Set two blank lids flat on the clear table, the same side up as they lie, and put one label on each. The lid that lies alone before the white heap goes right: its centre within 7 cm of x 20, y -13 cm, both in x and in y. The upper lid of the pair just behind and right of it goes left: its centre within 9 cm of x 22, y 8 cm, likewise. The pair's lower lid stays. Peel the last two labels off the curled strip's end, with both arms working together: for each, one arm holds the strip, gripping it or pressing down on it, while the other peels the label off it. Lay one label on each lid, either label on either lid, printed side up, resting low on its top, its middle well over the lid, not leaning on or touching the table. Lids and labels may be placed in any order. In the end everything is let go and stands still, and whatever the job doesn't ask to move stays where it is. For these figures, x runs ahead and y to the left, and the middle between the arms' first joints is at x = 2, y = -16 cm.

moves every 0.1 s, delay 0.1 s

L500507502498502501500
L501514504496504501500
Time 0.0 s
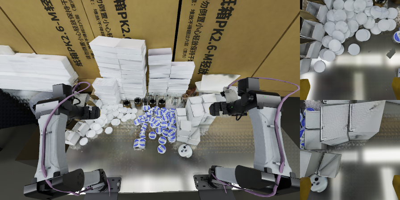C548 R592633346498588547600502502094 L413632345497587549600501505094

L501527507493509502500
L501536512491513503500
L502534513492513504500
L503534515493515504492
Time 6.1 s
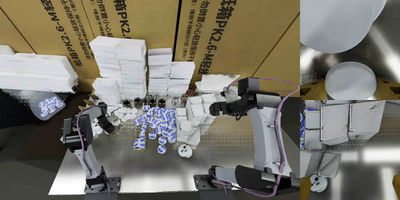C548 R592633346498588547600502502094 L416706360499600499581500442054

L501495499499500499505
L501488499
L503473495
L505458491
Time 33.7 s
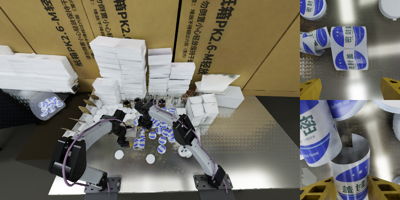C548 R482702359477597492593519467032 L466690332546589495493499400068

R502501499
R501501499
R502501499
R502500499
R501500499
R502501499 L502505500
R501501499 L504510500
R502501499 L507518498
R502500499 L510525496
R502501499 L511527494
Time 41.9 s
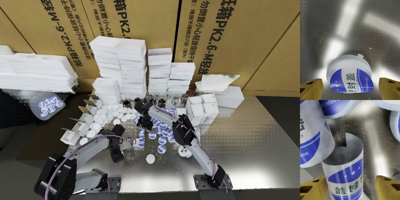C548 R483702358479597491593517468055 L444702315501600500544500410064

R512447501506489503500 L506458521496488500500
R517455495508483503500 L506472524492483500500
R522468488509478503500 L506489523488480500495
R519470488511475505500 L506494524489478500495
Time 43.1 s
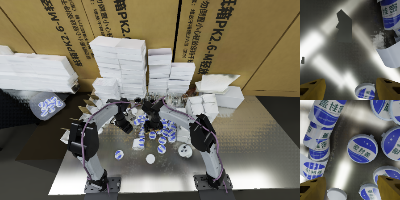C548 R499688346480598494592521534059 L454687349509599489581486443057

R494482494515472510505 L526498517491481500500
R491483493515472510505 L530500514491483500500
R489485491515471510500 L536502508491486500500
R487485491515471510500 L538503505492487500500
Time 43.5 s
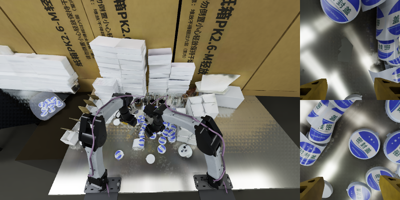C548 R500688342478597496578520559064 L462687359512598486589483458053

R483486492515472511500 L538504503493488501500
R481487493514472511500 L537504503493488501500
R483486497512480510500 L525503500494491502500
R481487497512480510500 L521503499494492502500
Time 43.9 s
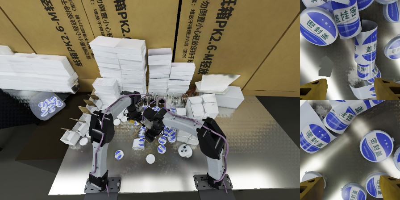C548 R498689338475597498559517579064 L474688362515597484592480466053

R479488495512478510500 L518503498495492502500
R477489492513475510500 L514502499496494502500
R476489492512476510500 L510502495496496502500
R479488495511481510500 L505501494496498502500
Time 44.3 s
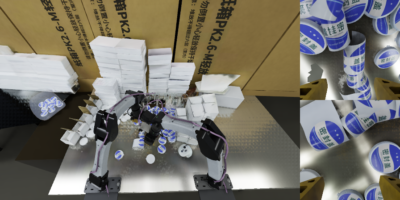C548 R495691335473596499540512591064 L479689364516597483594480472053

R482487498509484510500 L502501495497498502500
R484487498508486509500 L501501495497499502500
R484487498508487509500 L501502495497499502500
R484488496507487509500 L501501496
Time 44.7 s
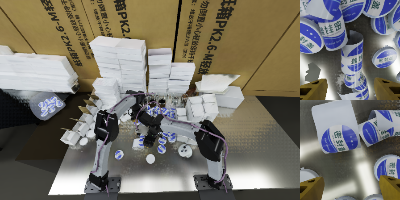C548 R492692334471596500524507597064 L479689363516597482594480474053

R486488497506490508500 L501501497
R486488497506490508500 L501500498
R485488497506490508500
R487488498505493508500
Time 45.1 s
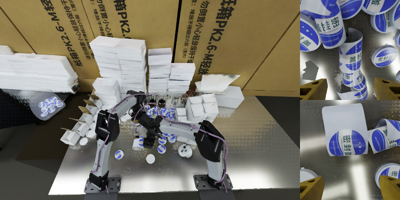C548 R490693332469595501514504599064 L480689362515597480595480474053

R489488499503495507500
R491488501502498507500
R492488501502499507500
R492488501502499507500
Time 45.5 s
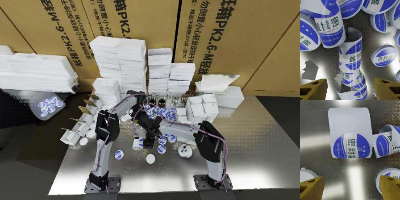C548 R489693332469595501509502600064 L480689362515597480595480475053

R492488501502499507500
R493487501501499506500
R494488500501500505500
R496491500500500504500
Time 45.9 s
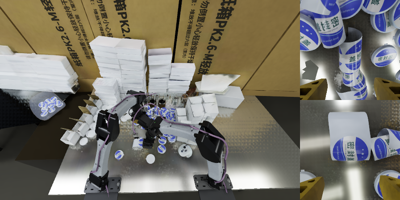C548 R487691332466594502508501600064 L480689362515597480595480475053

R497495500
hold
hold
hold
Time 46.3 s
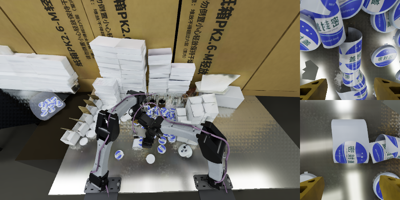C548 R486689332463593502508501600064 L480689362515597480595480475053

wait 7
L500505499
L501511498
L503520495500501500500
L503525493
L504523495
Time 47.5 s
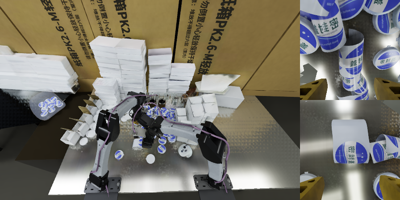C548 R486689332463593502508501600064 L480693361514597479595480474053

L504519498
L503515499
L502514498501500499500
L502511498
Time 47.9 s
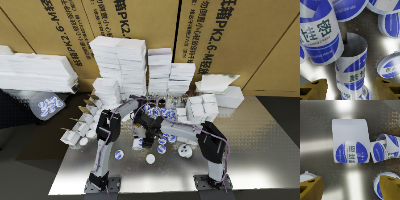C548 R486689332463593502508501600064 L481699360514597479594480473053

L502509498
L502510497
L501511496
L501510496
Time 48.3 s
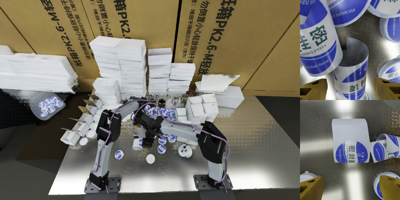C548 R486689332463593502508501600064 L482701360514597480594480472053

L500507497
L500505497
L499505496499500500495
L499505496499500500495
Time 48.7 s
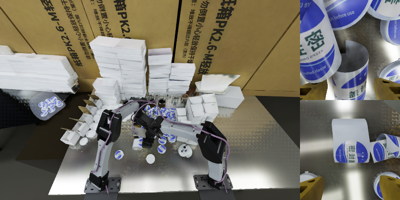C548 R486689332463593502508501600064 L482702360515597481594480472052

L499504496499500500490
L499502497499500500490
L500501498500500500490
L500500499500500500490
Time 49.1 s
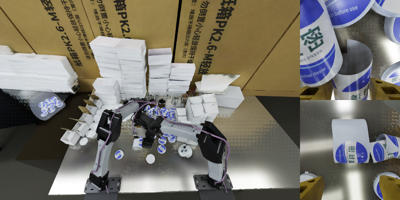C548 R486689332463593502508501600064 L482703359514597480594480472039

L500499499500500500490
L500499499500500500490
L500499499500500500490
L500499499500500500490
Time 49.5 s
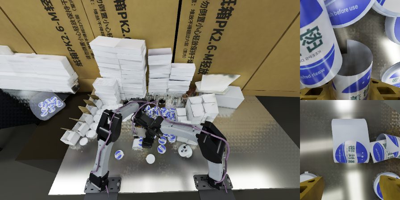C548 R486689332463593502508501600064 L482704359514597480594480472033

L500499500500500500495
L500498500500500500495
L500497500500500500495
L500496500500500500505
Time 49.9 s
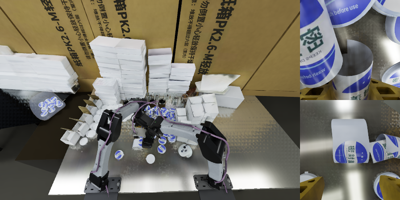C548 R486689332463593502508501600064 L482704359514597479594480472033

L500496500
L500496500
L500496500
L500496500
L500496500
L500496500
L500496500
L501496501
L500496502
L501497502
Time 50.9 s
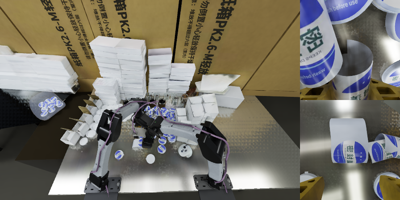C548 R486689332463593502508501600064 L481703359514597479594481472033

L501498502
L501499502
L500499502
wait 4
R494506500
R488511500500502500500
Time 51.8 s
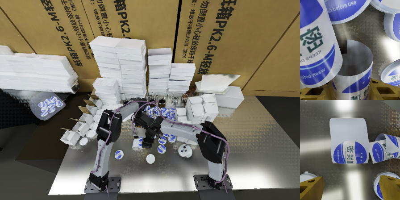C548 R486690332463593502508501600064 L482703359514597479594481472033

R484518500
R481520500501503501500
R483518500
R485514502502502502500
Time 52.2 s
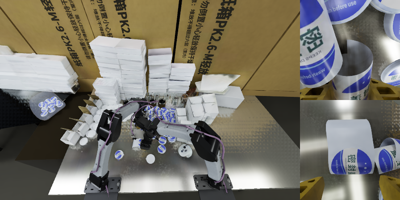C548 R483696331465594501510502600064 L482703359514597479594481472033

R489507502502501503500
R492503502502500502500
R494499501502500502495
R495499500501500502495
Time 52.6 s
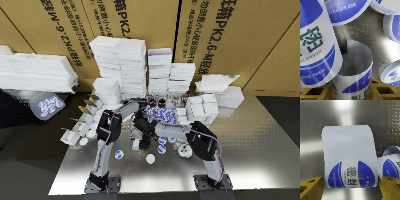C548 R481699332464593502511502599063 L482703359514597479594480472033

R496500500501500502490
R496500499501500501490
R497500499501500501490
R498500498500500500490
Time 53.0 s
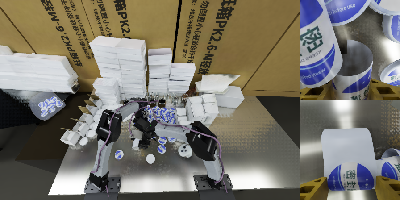C548 R480699332463593503511501599050 L482703359514597480594480472033

R499501499500500500490
R499501499500500500491
R499501499500500500495
R499500499500500501495
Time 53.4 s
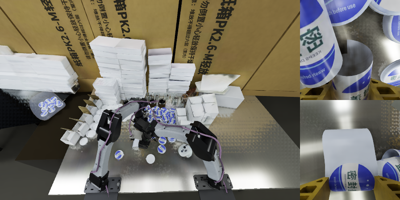C548 R480699332464593504511500599048 L482703359514597480594480472033

R501497499499500499495
R503493499499500497505
R506484499499500495500
R509476498499500492500
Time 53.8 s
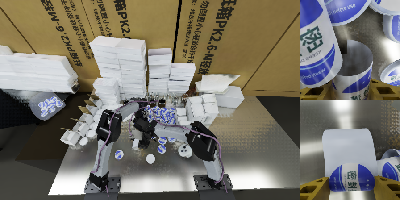C548 R480698332464593503511501599048 L482703359514597480594480472033

R516473489499497488500
R524475478499495483500
R534487465498492479500
R538494459499490478500
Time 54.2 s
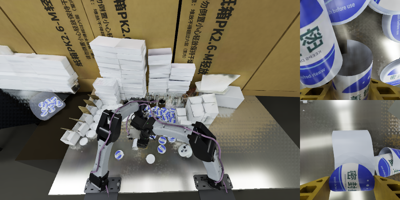C548 R481691329471596503509500600048 L482702359514597480594480472033

R536495464499490481500
R534492471500491484500
R532490477501493487500
R530489480501494488500
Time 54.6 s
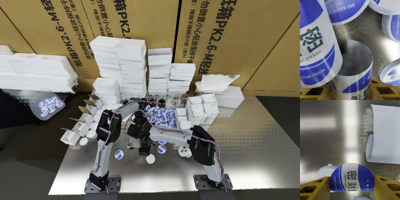C548 R486692318487599499499501600048 L482702359514597480594480472033

R527489482501494490500
R524490485501495491500
R523491488501496492500
R521490490500496493500
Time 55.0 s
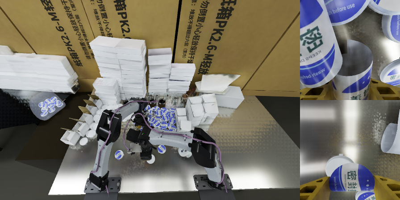C548 R489692313494600500494500600048 L482702359514597480594480472033

R521490491500496494500
R520489491500496494500
R520489490500496494500
R518489492500497494500
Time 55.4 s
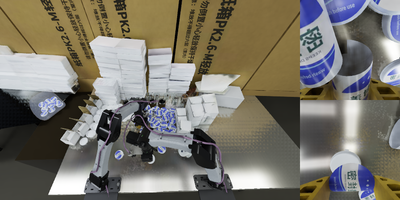C548 R491692311498600500492500600048 L482702359514597480594480472033

R517489495500498495500
R516489498501498496500
R515489499501499497500
R514489499
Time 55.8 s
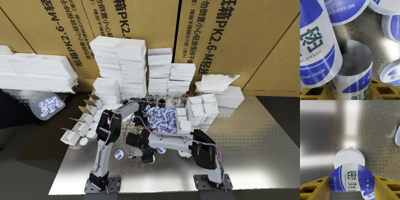C548 R492692309500600500490500600048 L482702359514597480594480472033

R512491498
R509494499
R506499499
R503502500
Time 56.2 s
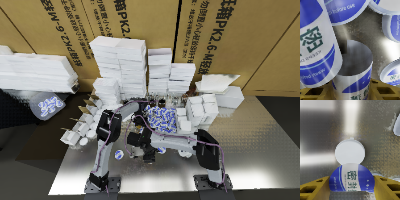C548 R495689309502600500490500599048 L482702359514597480594480472033

hold
hold
hold
R499507501499500502500
R499512500498500503500
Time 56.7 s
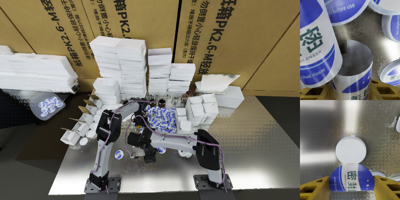C548 R496690309503600500489500599048 L482702359514597480594480472033

R498523500496500504500
R494528501496500507500
R491526502496500508500
R489523502497500507500
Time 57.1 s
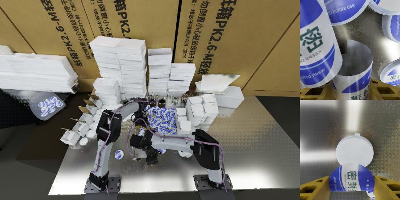C548 R499697308504600498488503599048 L482702359514597480594480472033

R487516501498500507500 L500502499
R488515501499500505500 L500503499
R491512500498500503500 L500503499
R492509500 L500503499
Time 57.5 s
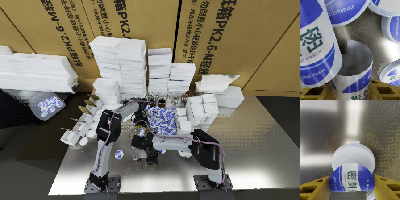C548 R497701309500600497488503599048 L482702359514597480594480472033

R494508499498501502517 L499503498499500500523
R495508499498501501517 L499503498499500500523
R496508499498501501512 L499503498499500500514
R497508499 L500502498
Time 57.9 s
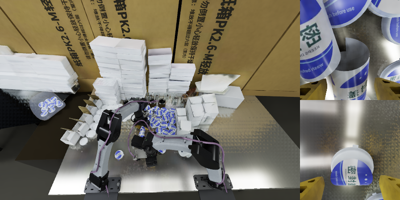C548 R496701309498600497488502599064 L482703359514597480594480472054

R498507499
R499504499
R500495500 L499494501
R501487500 L498487502
